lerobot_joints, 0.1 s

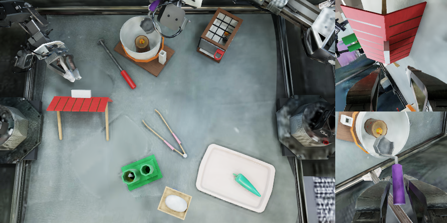R joints -36 21 -22 10 64 -115, 311 7 224, 13 45 -88, 18 86 47, 16. L joints 75 20 36 -45 88 -100, 149 257 85, -75 -53 -41, 48 -1 -88, 39. Camera -122 -7 845, 21 -2 -98, -1 -100 2
{"right_j1.pos": -36.1, "right_j2.pos": 21.1, "right_j3.pos": -22.5, "right_j4.pos": 9.7, "right_j5.pos": 64.0, "right_j6.pos": -115.2, "right_grip.pos": 24, "left_j1.pos": 75.1, "left_j2.pos": 20.3, "left_j3.pos": 35.8, "left_j4.pos": -44.7, "left_j5.pos": 88.0, "left_j6.pos": -100.3, "left_grip.pos": 60}

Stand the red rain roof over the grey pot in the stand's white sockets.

{"right_j1.pos": -41.8, "right_j2.pos": 17.0, "right_j3.pos": -16.2, "right_j4.pos": 19.5, "right_j5.pos": 61.4, "right_j6.pos": -119.3, "right_grip.pos": 0, "left_j1.pos": 74.6, "left_j2.pos": 20.5, "left_j3.pos": 35.7, "left_j4.pos": -44.8, "left_j5.pos": 88.5, "left_j6.pos": -100.4, "left_grip.pos": 61}
